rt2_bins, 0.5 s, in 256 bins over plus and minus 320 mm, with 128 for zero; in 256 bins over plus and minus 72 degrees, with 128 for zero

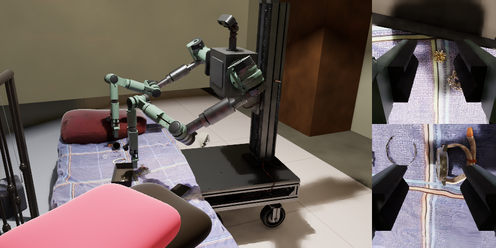R 686 -212 121, 4 16 -99, 14 -98 -15, 45. L 599 113 75, 0 0 -100, 9 -100 0, 31. Base. Camera 669 1673 858, -20 -92 -34, -98 22 0

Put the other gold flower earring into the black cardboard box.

0 128 128 128 128 128 128 99 119 125 128 128 128 146 147 128 128 128
